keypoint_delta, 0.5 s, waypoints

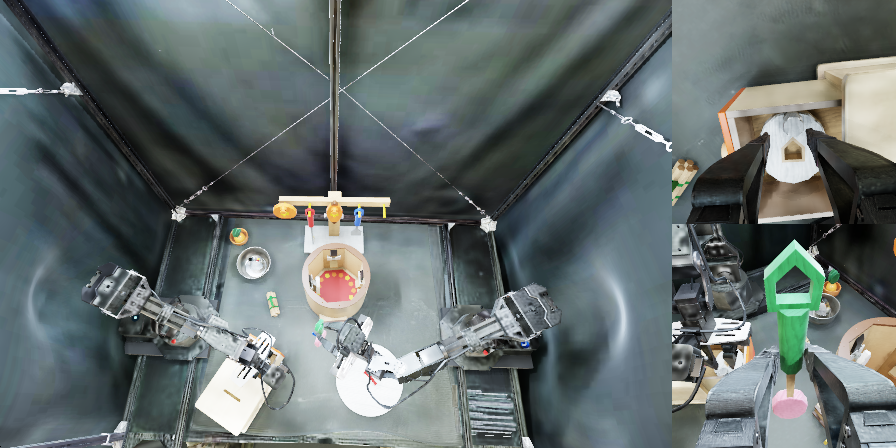R -26 916 157, -81 35 47, 50 0 87, 18. L -202 1147 103, 15 98 -9, -56 1 -83, 28. Camera 1252, 1 90 44, 100 -1 0

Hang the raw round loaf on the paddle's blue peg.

R500501500510500516492500486 L500504495502500502498500494
